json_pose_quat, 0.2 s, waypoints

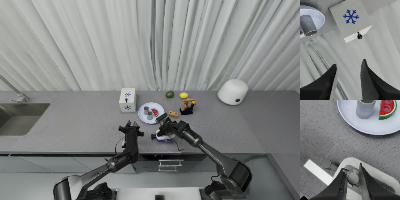R 322 -37 140, 48 34 -81, 58 -81 0, 13. L 323 150 212, 94 13 -33, 4 88 47, 29. Camera -64 31 822, 69 0 -73, -2 -100 -2
{"right": {"position": [0.322, -0.037, 0.140], "rotation": [0.092, -0.907, -0.290, -0.292], "gripper": 0.013}, "left": {"position": [0.323, 0.150, 0.212], "rotation": [0.549, 0.154, 0.799, 0.190], "gripper": 0.029}}

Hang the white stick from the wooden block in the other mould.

{"right": {"position": [0.322, -0.039, 0.123], "rotation": [0.091, -0.908, -0.285, -0.292], "gripper": 0.000}, "left": {"rotation": [0.550, 0.159, 0.798, 0.188], "gripper": 0.030}}
